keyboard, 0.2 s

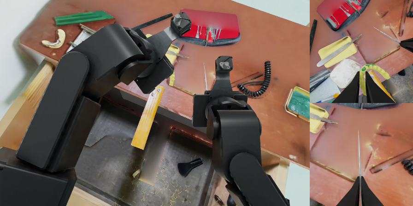R 128 512 160, -1 83 55, 100 0 1, 2. L 13 451 211, 38 88 28, 58 1 -82, 9. Camera 525, 1 96 28, 100 -1 0

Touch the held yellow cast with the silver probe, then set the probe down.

R> r2 x2 L> x9
